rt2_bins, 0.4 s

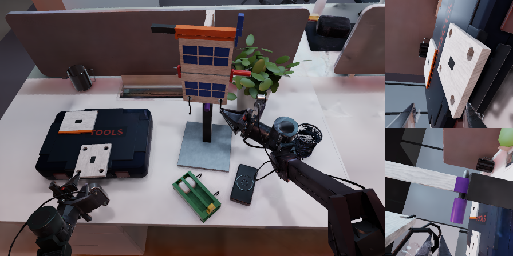R 502 -55 252, 56 82 10, 22 -3 -98, 3. L 313 368 135, 96 9 -26, -22 -32 -92, 35. Camera 4 -4 815, 61 6 -79, 5 -100 -3

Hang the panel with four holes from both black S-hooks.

0 128 128 128 128 128 128 203 135 130 108 163 115 119 151
